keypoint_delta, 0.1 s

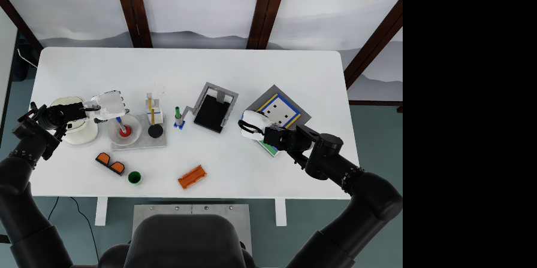R 202 1009 395, 29 96 -3, -88 28 39, 58, tips -55 116 179, -60 191 193, -61 125 142, -81 131 131, -100 135 121. L -277 1020 457, 1 100 0, 92 0 40, 60, tips 43 98 194, 50 183 206, 49 121 147, 71 121 140, 92 120 134. Camera 1165, 1 93 36, 100 -1 0

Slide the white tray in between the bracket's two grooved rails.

R517476502491507498482499507t500500500i500499500 L500500500506500503494500498t500501500i500499500
